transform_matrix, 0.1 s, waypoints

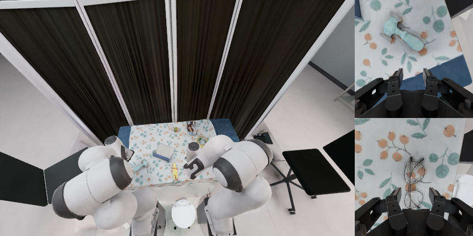R 295 -93 54, 1 -2 -100, -99 -14 -1, 54. L 320 409 116, -1 0 -100, -92 40 0, 40. Camera -95 15 1133, 64 -1 -77, -3 -100 -2
right matrix: 0.139 -0.990 0.009 0.295 -0.990 -0.139 -0.016 -0.093 0.018 -0.007 -1.000 0.054; gripper: 0.054
left matrix: -0.396 -0.918 -0.005 0.320 -0.918 0.396 -0.002 0.409 0.004 0.004 -1.000 0.116; gripper: 0.040

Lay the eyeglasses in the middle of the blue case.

right matrix: 0.127 -0.992 0.000 0.301 -0.992 -0.127 -0.003 -0.092 0.003 0.000 -1.000 0.031
left matrix: -0.403 -0.915 0.002 0.319 -0.915 0.403 0.000 0.408 -0.001 -0.002 -1.000 0.116
